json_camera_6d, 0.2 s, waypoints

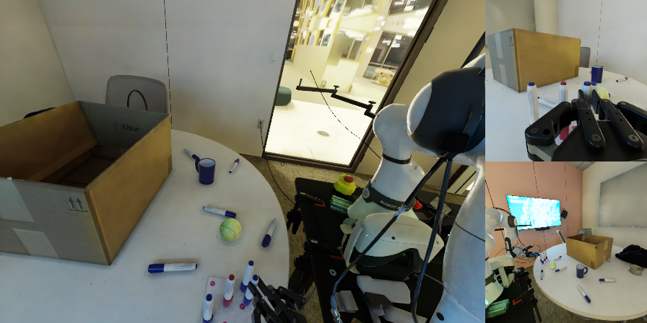R 29 265 417, -60 -53 59, 78 -24 58, 17. Camera 553, 14 -84 -53
{"arm": {"position": [0.029, 0.265, 0.417], "rotation": [0.167, -0.812, -0.559, 0.780, -0.238, 0.578], "gripper": 0.017}}

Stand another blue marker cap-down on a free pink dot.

{"arm": {"position": [0.018, 0.274, 0.419], "rotation": [0.153, -0.821, -0.551, 0.764, -0.256, 0.593], "gripper": 0.000}}
